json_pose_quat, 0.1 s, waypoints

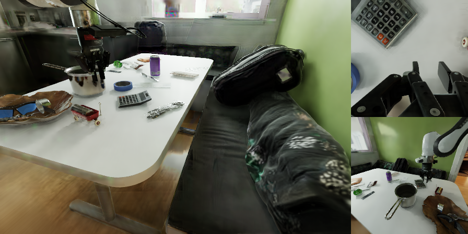R 564 130 121, 1 -1 -100, -97 -23 0, 33. Camera 266 -514 324, 66 56 -50, 65 -76 3
{"arm": {"position": [0.564, 0.130, 0.121], "rotation": [0.003, 0.786, -0.619, 0.007], "gripper": 0.033}}

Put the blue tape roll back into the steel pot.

{"arm": {"position": [0.623, 0.170, 0.110], "rotation": [-0.001, 0.773, -0.635, 0.003], "gripper": 0.032}}
